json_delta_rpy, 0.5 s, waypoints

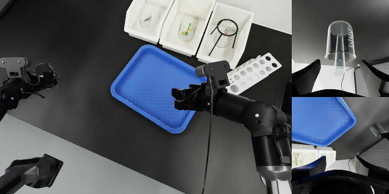R 358 -44 250, 30 69 -66, -64 66 39, 57. L 280 455 122, 67 31 -68, -41 91 0, 84. Camera 125 -30 766, 32 14 -94, 37 -93 -1

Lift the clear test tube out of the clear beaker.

{"right": {"position": {"x": 0.3, "y": -0.2, "z": 0.3}, "rotation": {"roll": -0.3, "pitch": -0.3, "yaw": -0.5}, "grip": 0.65}, "left": {"position": {"x": 0.3, "y": 0.3, "z": -2.2}, "rotation": {"roll": -0.3, "pitch": 0.7, "yaw": 0.3}, "grip": 0.50}}
